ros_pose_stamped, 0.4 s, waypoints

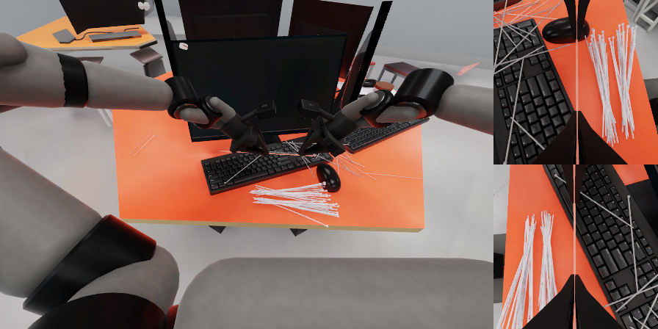R 437 -85 129, 6 61 -79, 100 -9 0, 1. L 446 17 122, -6 -71 -70, -100 8 0, 1. Base. Camera 64 61 466, 70 1 -72, 1 -100 -1
right_pose: {position: {x: 0.4375, y: -0.0847, z: 0.1295}, orientation: {x: -0.700, y: -0.636, z: -0.239, w: 0.219}}
right_gripper: {position: 0.0008}
left_pose: {position: {x: 0.4464, y: 0.0167, z: 0.1224}, orientation: {x: 0.624, y: -0.678, z: 0.263, w: 0.287}}
left_gripper: {position: 0.0011}
base: {forward: 0.0000, left: 0.0000, turn_left: 0.000}

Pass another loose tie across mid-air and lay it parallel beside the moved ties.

right_pose: {position: {x: 0.4373, y: -0.0848, z: 0.1296}, orientation: {x: -0.700, y: -0.636, z: -0.239, w: 0.219}}
right_gripper: {position: 0.0273}
left_pose: {position: {x: 0.4462, y: 0.0168, z: 0.1223}, orientation: {x: 0.623, y: -0.678, z: 0.263, w: 0.287}}
left_gripper: {position: 0.0000}
base: {forward: -0.0001, left: 0.0000, turn_left: 0.000}
